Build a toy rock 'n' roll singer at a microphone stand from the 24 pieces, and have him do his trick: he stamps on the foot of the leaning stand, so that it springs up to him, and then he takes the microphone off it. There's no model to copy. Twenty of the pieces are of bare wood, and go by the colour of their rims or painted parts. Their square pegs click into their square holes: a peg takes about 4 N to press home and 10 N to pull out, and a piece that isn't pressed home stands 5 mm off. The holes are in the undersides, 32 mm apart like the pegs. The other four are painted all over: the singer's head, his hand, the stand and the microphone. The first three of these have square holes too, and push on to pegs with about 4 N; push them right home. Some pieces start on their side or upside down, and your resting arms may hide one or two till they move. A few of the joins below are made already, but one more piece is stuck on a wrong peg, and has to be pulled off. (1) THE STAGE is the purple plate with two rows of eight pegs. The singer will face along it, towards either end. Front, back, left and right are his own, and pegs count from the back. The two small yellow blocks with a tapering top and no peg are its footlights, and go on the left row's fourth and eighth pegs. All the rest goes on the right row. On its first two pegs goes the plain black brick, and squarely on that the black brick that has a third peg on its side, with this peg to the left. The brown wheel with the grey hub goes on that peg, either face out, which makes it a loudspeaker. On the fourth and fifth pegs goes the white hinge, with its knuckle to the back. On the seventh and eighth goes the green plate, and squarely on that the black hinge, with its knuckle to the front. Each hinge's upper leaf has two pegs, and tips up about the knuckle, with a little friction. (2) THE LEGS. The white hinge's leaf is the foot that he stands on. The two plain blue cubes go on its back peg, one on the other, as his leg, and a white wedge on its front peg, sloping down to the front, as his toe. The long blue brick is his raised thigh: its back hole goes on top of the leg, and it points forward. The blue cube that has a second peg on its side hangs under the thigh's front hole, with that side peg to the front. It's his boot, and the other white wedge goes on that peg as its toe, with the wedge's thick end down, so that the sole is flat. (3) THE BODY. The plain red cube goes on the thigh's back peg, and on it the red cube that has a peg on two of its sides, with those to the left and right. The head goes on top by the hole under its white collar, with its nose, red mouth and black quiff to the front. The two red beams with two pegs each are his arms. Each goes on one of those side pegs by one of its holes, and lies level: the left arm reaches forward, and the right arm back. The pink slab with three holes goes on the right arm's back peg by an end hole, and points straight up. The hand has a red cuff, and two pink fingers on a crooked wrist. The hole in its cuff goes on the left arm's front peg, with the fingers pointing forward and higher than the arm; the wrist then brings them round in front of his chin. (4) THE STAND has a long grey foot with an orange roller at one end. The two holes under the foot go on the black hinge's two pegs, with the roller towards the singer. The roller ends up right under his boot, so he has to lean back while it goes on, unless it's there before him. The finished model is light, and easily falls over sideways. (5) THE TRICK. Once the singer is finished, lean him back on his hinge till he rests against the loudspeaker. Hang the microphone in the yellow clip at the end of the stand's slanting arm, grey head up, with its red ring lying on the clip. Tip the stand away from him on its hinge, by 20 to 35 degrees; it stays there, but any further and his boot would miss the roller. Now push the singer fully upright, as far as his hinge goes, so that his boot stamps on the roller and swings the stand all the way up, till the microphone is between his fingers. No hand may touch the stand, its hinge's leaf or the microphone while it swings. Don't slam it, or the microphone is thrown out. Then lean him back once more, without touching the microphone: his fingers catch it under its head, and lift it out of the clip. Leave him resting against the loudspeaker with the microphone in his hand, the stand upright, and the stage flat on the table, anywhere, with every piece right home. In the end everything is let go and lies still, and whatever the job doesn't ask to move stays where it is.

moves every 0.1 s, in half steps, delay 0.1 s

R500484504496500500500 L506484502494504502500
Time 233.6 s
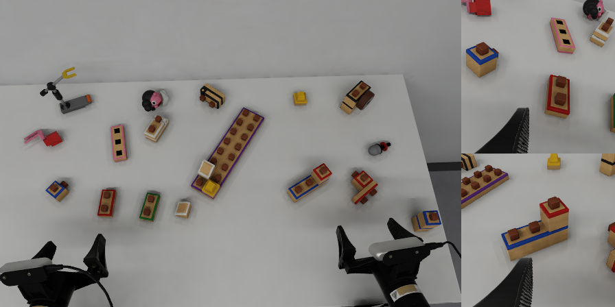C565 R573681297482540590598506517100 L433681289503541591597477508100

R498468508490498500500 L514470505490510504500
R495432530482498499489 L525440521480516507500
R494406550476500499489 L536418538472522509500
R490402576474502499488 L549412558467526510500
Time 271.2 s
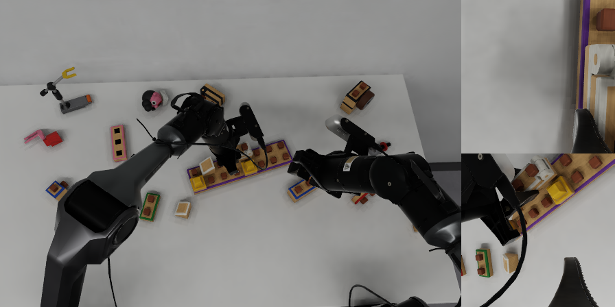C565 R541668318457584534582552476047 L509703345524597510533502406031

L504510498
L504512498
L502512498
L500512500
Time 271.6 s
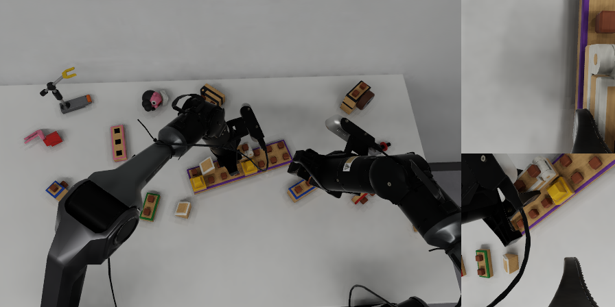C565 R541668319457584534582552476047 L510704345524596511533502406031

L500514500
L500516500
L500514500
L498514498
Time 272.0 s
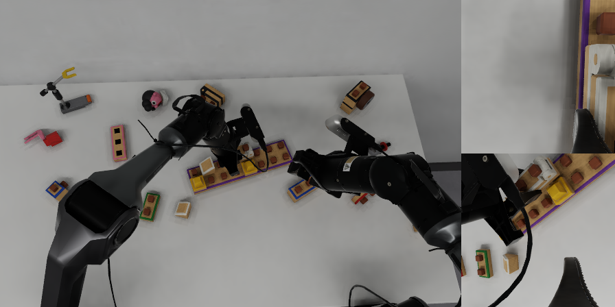C565 R541668319457584534582552476047 L510705345525596511533503406031

L498510498
L498508498
L498508498
L498508498
L498506498
L498506498
L498506498
L498506498
L498506498
L500506500
L500506500
L500504500
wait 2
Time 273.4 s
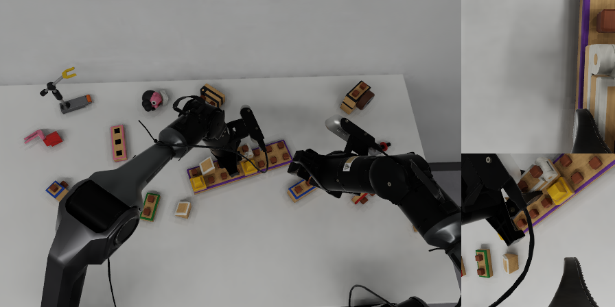C565 R541668319457584534582552476047 L510705344524596511533502406031

hold
hold
hold
hold
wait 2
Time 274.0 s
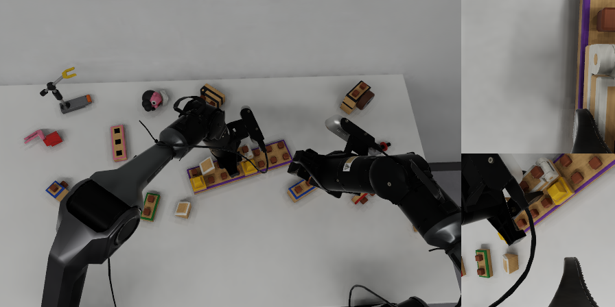C565 R541668319457584534582552476047 L510706344524597510533502406031

hold
L484524493494502506490
L471552487487502511490
L471550487487500511490
L471560481485500513490
L465578472481500515490
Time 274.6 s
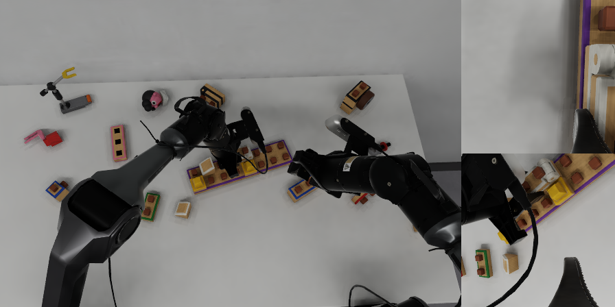C565 R541668319457584534582552476047 L510707344524597510532502405031

L469574472481500515490
L473570471481500513490
L471568471481500513490
L471564473483500511490
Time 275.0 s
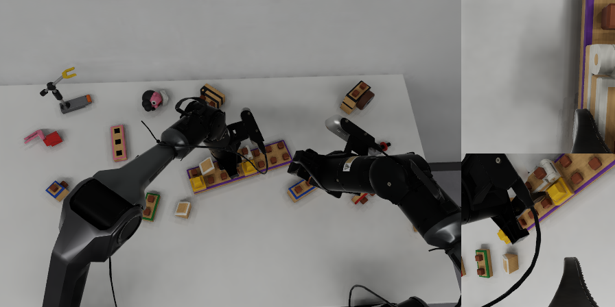C565 R541668319457584534582552476047 L510708344523597509533501405031

L475548481488500509490
L478534491494500510490
L492514498500500502490
L506496504504500496490
L504500502
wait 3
L500500500
L502500500500500500490
L502500500500500500514
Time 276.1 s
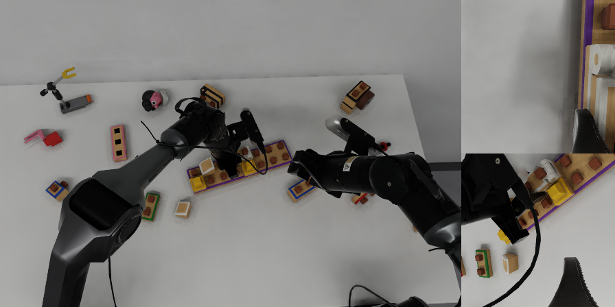C565 R541668319457584534582552476047 L510708344524597509533501405031

L500500500500500500505
hold
hold
hold
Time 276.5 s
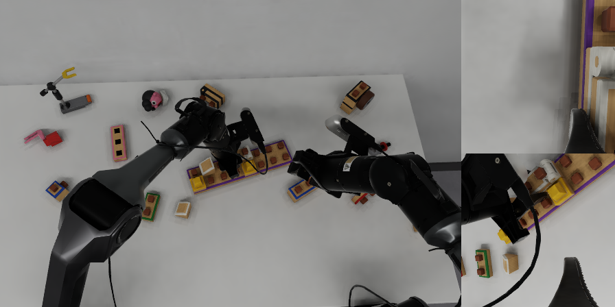C565 R541668319457584534582552476047 L510708344524597510533501405036

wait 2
R492502506494502504506 L492476504500498502500
R483504511486506505506 L484454509504498502500
R473508523476514509509 L480438505
R464506530469522513507 L476428499
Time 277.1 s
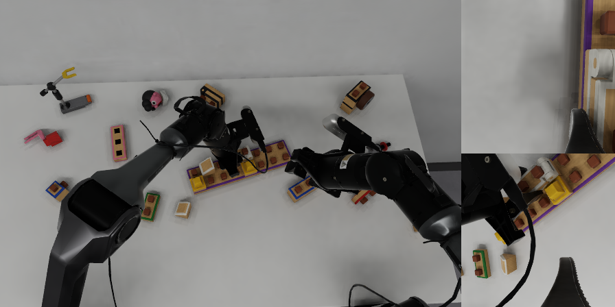C565 R540670320458585530581551472055 L510704345525596511532503405036

R462508532467524514509 L453442488498498500500
R464508530467524512506 L431460479
R473506523473520511500 L429478477
R475508527472522509507 L429498473
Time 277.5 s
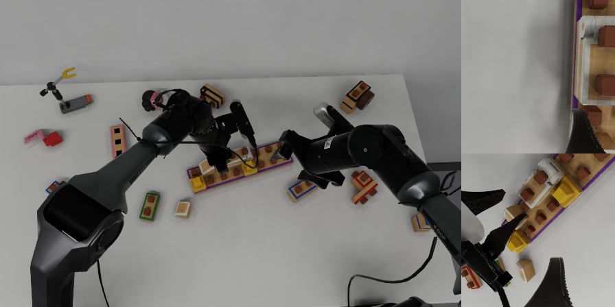C565 R535673326457588521574548453064 L501697341524597509533501406036

R472514531468526508507 L429508473500500498500
R479508523476520509500 L451506484
R477512521476522509507 L474498497
R471514525472522509507 L492492506
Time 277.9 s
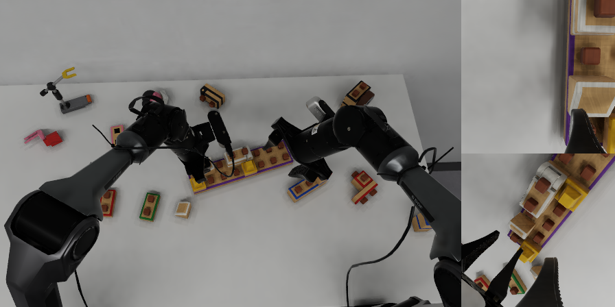C565 R532677330456589513568542440073 L492699338524597508533500406036

R466522530466528508509 L498492504
R464528530462528506506 L500492504
R465532526462530506509 L500492502
R465534524462530504507 L498492502
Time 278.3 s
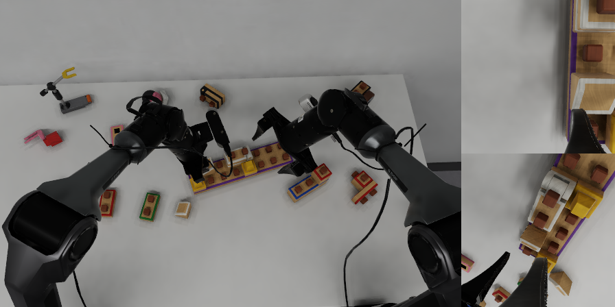C565 R527684336456590503556531423085 L492698338524597509533500406036

R465536522462530504505 L498494504
R465538522462528504500 L498494504
R465542516462528504500 L498494502
R467540512464526502500 L498494502
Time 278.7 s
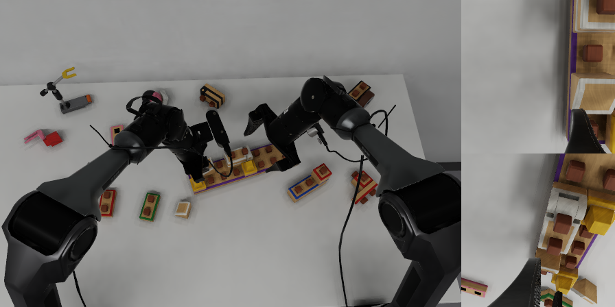C565 R522692340455589493543515411089 L492698338524597509533500406036

R474530507470520503500 L498494502
R476522501480514503500 L498494504
R476516497488508503500 L498494504
R478514497492506502500 L500494502
